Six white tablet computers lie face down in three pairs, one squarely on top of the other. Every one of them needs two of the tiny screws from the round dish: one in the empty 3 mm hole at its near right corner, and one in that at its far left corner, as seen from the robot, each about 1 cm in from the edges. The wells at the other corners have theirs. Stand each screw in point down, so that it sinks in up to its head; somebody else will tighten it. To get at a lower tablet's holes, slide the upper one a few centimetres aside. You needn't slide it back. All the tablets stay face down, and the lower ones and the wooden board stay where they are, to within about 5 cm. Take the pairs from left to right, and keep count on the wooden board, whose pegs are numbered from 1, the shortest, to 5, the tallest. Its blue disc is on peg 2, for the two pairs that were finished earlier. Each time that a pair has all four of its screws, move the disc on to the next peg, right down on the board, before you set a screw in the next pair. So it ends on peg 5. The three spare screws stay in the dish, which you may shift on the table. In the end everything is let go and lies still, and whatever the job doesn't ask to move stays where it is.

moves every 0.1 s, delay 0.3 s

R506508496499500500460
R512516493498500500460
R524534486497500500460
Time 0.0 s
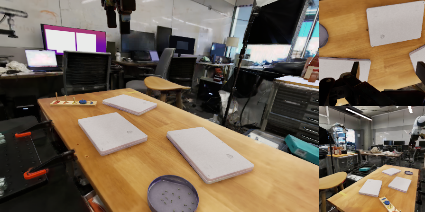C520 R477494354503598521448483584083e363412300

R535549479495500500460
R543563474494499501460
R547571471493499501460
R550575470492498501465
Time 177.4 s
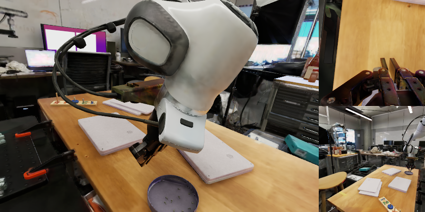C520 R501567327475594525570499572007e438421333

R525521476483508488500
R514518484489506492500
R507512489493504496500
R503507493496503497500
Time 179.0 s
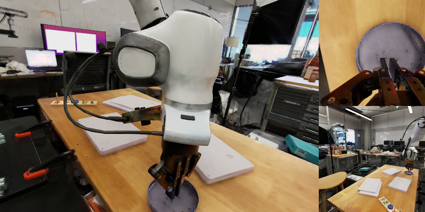C520 R515575316499600500577501563007e441424339

R496499504501495499500
R492498508501491499500
R488499511501491499500
R486499514501493500500
R489499512501495500500
R493500509502496500500
R497501506502496499500
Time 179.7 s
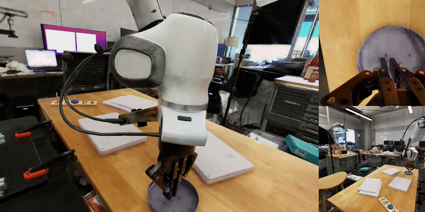C520 R513576317499600499574501567007e440424340

R498502503502497499500
R499503502502497499500
R500504502502498499500
R501504501502498500500
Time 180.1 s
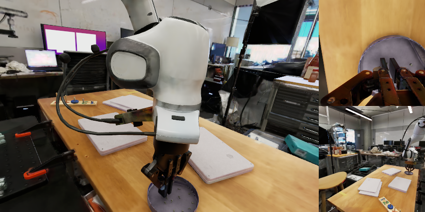C520 R511577319499600498573502568007e440424341

R501505501502498500500
R501505500502498500500
R502506500502497500500
R502505500502497499500
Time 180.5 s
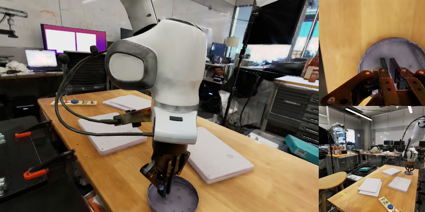C520 R511577319499600498573502568007e440424341

R503505500502498499500
R503505501
R502504501
R502504501
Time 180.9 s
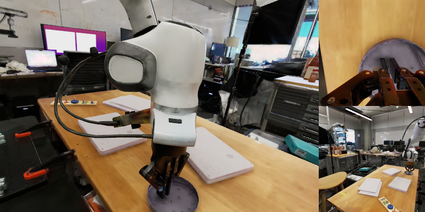C520 R510578319499600499573501568007e441424341

R503503500502497500500
R503503500502497500500
R503503500
R503503500
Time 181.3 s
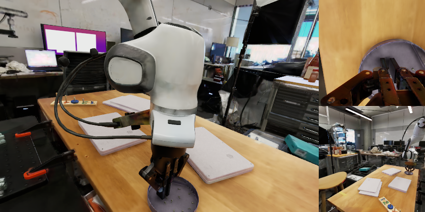C520 R510579319499600499573501568007e441425340

R503502500
R504502500
R504501501
R503501501
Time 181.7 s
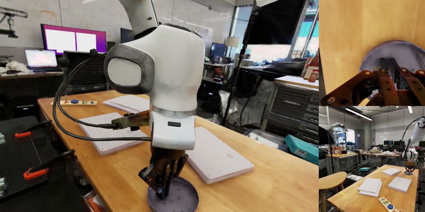C520 R510579319499600500572500569007e441425340

R502501501
hold
hold
hold
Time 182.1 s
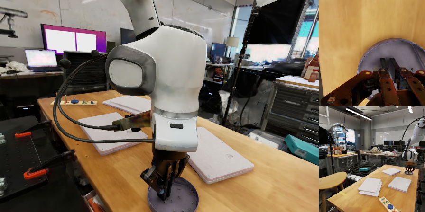C520 R511580319500600500571500570007e442425339

hold
R499500500500501500492
R499500500500501500492
R499500500500500500494
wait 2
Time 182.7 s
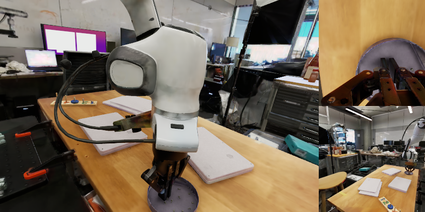C520 R511580319500600500572500570004e442425339

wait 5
R499498500
R499496500
R499493500
R499491500
R499490500
R499490500
R499485500
R498481501
R489473521501501502498
R478466542502503504498
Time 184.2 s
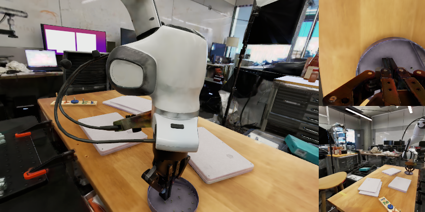C520 R512579319500600500572499570002e441425339

R466467566504505505498
R458471581505506506498
R452477586506507507498
R450482584506507507498
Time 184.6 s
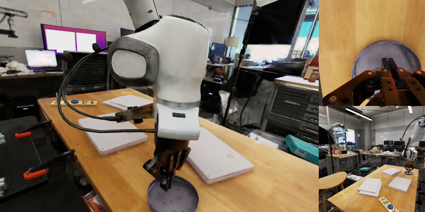C520 R511575325499600501572500569002e438423341

R451485582506508507498
R452487581507509507498
R453488582507509506498
R454489582507509506498
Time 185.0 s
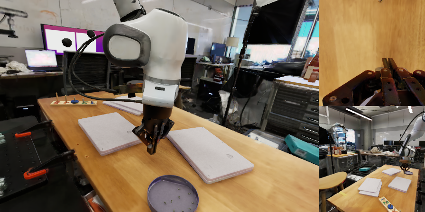C520 R499570354493599508575500566002e428417346

R455490582507509506498
R455491582507509507498
R456492582507509507498
R459493582507509506498
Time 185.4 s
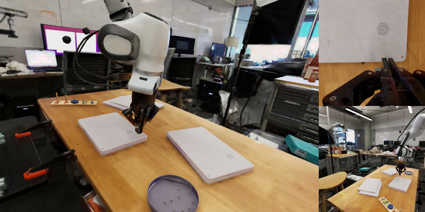C520 R487568380489598516579499561002e422415350

R464493577506509505498
R469495572506509505498
R478498557504508504498
R484501546503507503498
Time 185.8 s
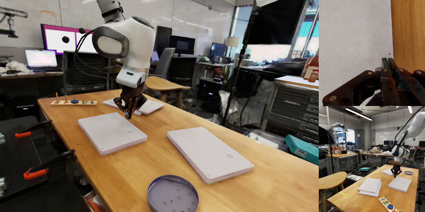C520 R473567404484596524583499556002e419415354

R493503528501506502498
R499503515500505501498
R502503507499504500498
R503502504499504500498
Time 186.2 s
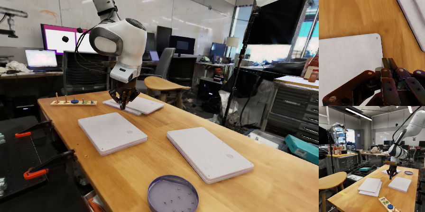C520 R466566419482594529585500553002e417416357

R503501503499503500498
R502500503499503500498
R502500503
R501501502
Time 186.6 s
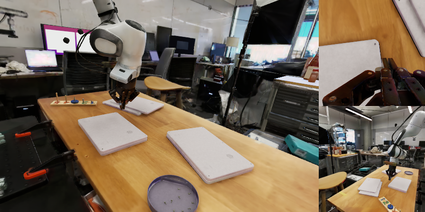C520 R466567421482594530585500552002e418417358

hold
hold
hold
hold
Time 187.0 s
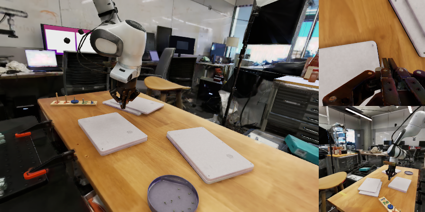C520 R466567422482594530587500550002e418417359

hold
hold
hold
hold
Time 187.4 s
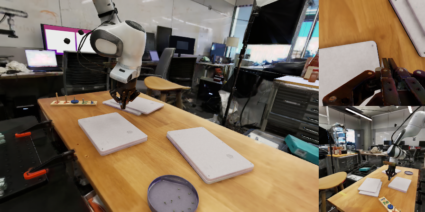C520 R466567422483594530587500550002e418417359

hold
R499500500505500503498
R498501500510500506498
R497502501519499511498
R497502502527499515498
R500502503531499517498
R502502504534500517498
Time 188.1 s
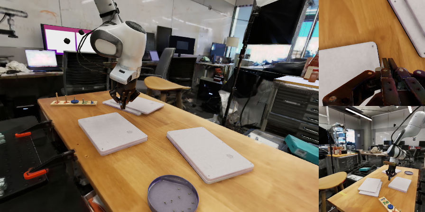C520 R465567422479591535587501549002e420418358

R503502507530500514498
R502502509527500512498
R501501511518500507498
R501499512512500503498
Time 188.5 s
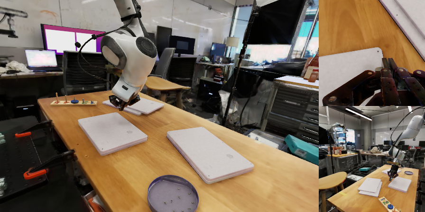C520 R464568420464573559587503549002e429421356

R500497512507500501498
R500494512506500500498
R500493510505500500498
R501493507505501500498
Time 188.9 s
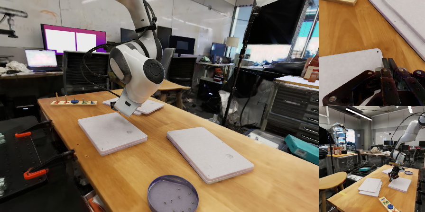C520 R465570420460563566587503550002e436426354

R501495504504501500498
R501497501
hold
hold
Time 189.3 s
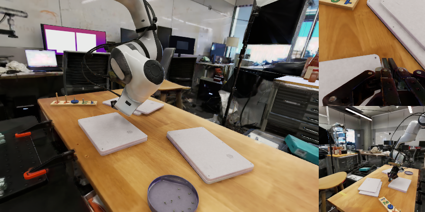C520 R465569423460561568587501550002e436426354

R498501499
R498501500
R498501500
hold
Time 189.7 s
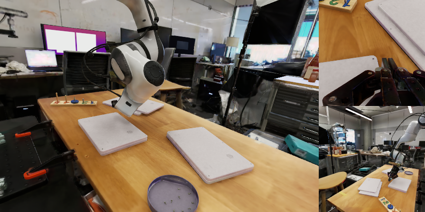C520 R465568423460560570587500550002e437426354

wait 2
R491502504
R482505509
R478506511501500500498
R477508510
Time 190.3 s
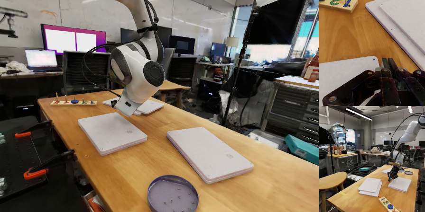C520 R465568423460559570587500550002e437426354

R483508506500499500498
R489508503
R495507501
R498506500499500499498
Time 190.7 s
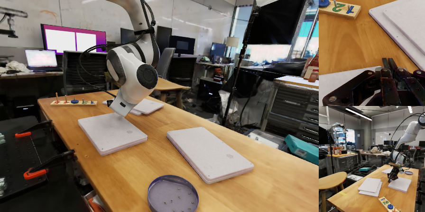C520 R458569427459557571587500550002e436426355

R500505499500500499498
R500504500
R500504500501500500498
R501503500
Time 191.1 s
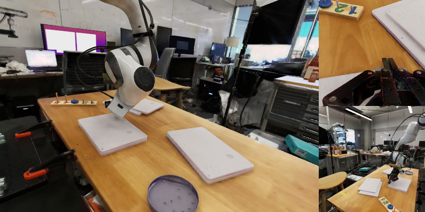C520 R457570427458556572587500550002e437427356

R501502500
R501501500502500501498
R502501500
R503501500
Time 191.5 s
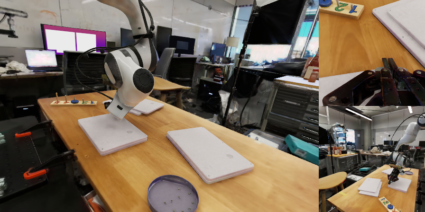C520 R457571427459556572587500550002e437428356

R503501500502500501498
R502501500502500502498
hold
R500502499502500501498
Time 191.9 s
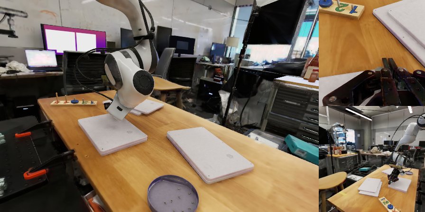C520 R457571427458555573587500550002e438429356

hold
R500501500502500501498
R500500500
R500500500502500501498
